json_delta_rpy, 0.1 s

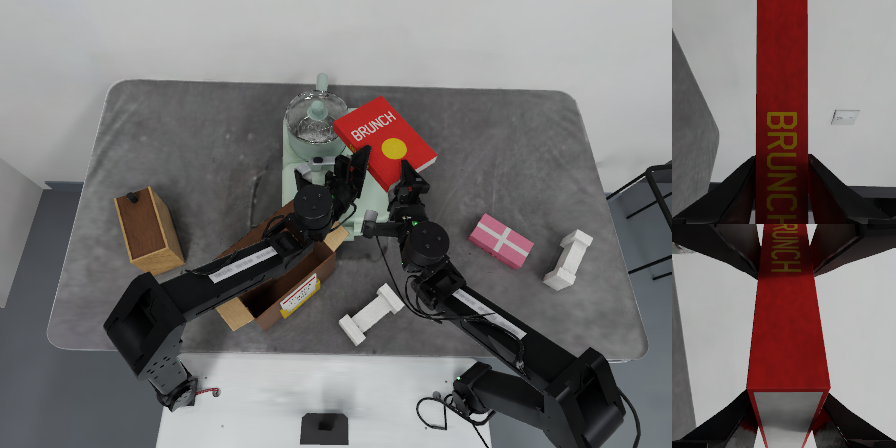R 395 -137 289, 100 8 -2, 2 0 100, 26. L 423 -64 288, 86 -51 -2, 3 0 100, 26. Camera 4 11 941, 39 -3 -92, 2 -100 4

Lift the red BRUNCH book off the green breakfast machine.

{"right": {"position": {"x": -0.1, "y": 0.0, "z": -0.6}, "grip": 0.48}, "left": {"position": {"x": 0.0, "y": 0.0, "z": -0.4}, "grip": 0.00}}
